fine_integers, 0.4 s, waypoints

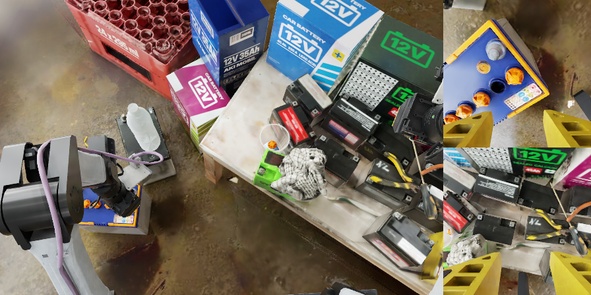R 301 -351 324, 37 -17 -92, -42 -91 0, 38. L 287 243 -49, -2 0 -100, -67 -74 1, 40. Camera 69 0 892, 35 -2 -94, -6 -100 0
30090,-35104,32412,29218,-6509,6170,3815,28660,24336,-4887,29244,-11247,-238,3954

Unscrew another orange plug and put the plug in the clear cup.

30095,-35107,32431,29211,-6504,6192,3699,28929,24577,-11110,29212,-11406,-225,3974
